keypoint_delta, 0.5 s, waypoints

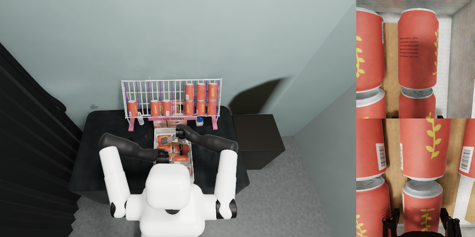R 24 1276 548, 0 100 0, -4 0 100, 72. L -87 1274 369, 1 100 -1, 3 -1 -100, 72. Camera 1324, 0 84 54, 100 0 0

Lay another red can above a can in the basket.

R500506502498501522500500481 L500507500500501524501500481
